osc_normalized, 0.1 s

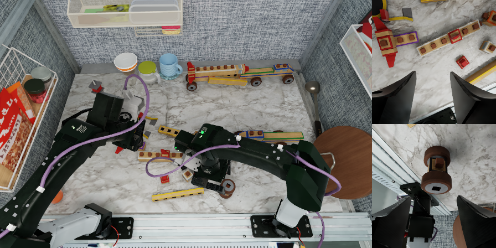R 127 -109 106, -9 -16 -98, 94 -35 -3, 69. L 242 185 201, 52 -31 -80, -43 -90 7, 49. Camera -117 3 859, 54 1 -84, -1 -100 -2

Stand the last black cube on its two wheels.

[0.000, 0.000, 0.000, 0.000, 0.000, 0.000, -0.65, -0.002, 0.003, -0.021, 0.010, 0.003, -0.003, -0.17]
